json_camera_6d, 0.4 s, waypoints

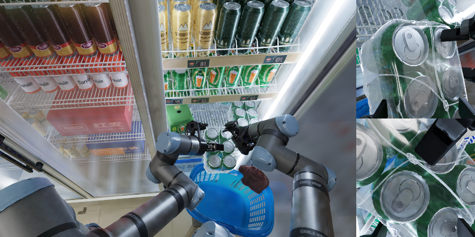R 241 95 876, -36 23 90, -59 -81 -3, 88. L 162 137 845, 65 19 73, 75 -11 -65, 88. Camera 890, 0 -60 -80
{"right": {"position": [0.241, 0.095, 0.876], "rotation": [-0.723, 0.539, -0.432, -0.587, -0.809, -0.028], "gripper": 0.088}, "left": {"position": [0.162, 0.137, 0.845], "rotation": [0.042, -0.976, 0.213, 0.755, -0.108, -0.647], "gripper": 0.088}}

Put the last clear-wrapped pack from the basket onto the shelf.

{"right": {"position": [0.237, 0.089, 0.878], "rotation": [-0.720, 0.541, -0.434, -0.587, -0.809, -0.033], "gripper": 0.087}, "left": {"position": [0.166, 0.130, 0.842], "rotation": [0.014, -0.981, 0.194, 0.745, -0.119, -0.657], "gripper": 0.088}}
